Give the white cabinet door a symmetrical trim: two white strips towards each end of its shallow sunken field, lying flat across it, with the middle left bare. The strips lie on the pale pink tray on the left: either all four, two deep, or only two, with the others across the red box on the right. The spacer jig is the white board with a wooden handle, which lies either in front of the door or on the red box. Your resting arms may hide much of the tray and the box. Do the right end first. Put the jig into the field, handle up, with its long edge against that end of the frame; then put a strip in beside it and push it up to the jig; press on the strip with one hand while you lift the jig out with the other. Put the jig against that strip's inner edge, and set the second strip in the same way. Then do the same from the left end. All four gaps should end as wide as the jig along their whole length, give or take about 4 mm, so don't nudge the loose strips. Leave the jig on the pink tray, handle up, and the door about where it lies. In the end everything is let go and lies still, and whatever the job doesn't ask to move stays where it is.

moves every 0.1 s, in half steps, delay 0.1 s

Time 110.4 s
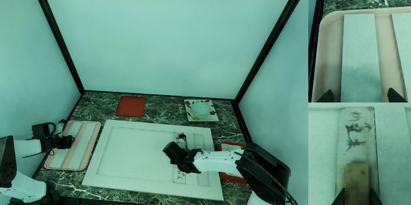C546 R534698349508577563599500488029 L377699369506576564600500490072

L500504498
R504502498
hold
hold
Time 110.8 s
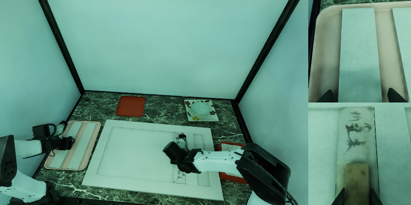C546 R534698349508577563599500488029 L377700369506577564600500490072

hold
hold
R502502498500500498528
R502502498500500500528
R500500500500500500522 L500502498
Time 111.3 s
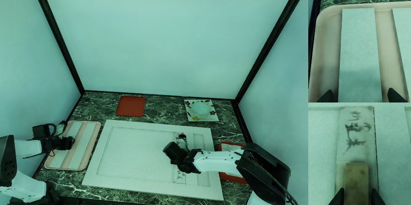C546 R534698349508578563599499488045 L377700369506577564600500490072

R496496504
R494496504
R492496505
R494496504
R494496504
R494496504
R494496504
R494496504
R494496504
R494498504
R494496504
R494496504
R494498504
hold
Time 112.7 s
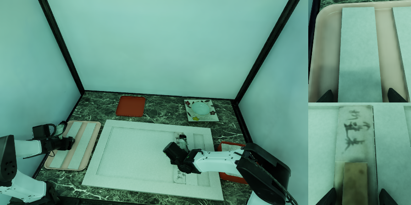C546 R534698349508577563599499488056 L377700369506577564600500490072

hold
hold
hold
hold
L500500502502500502476
